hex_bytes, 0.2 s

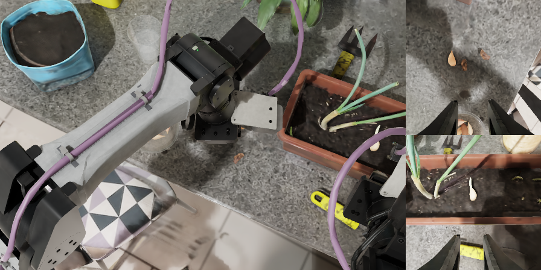R 269 646 149, 28 69 66, 92 0 -40, 20. L 41 712 261, 22 98 3, -7 5 -100, 25. Camera 854, 0 95 32, 100 0 0

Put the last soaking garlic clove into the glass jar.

800800800800800800C5876473E9E27399218B3B92
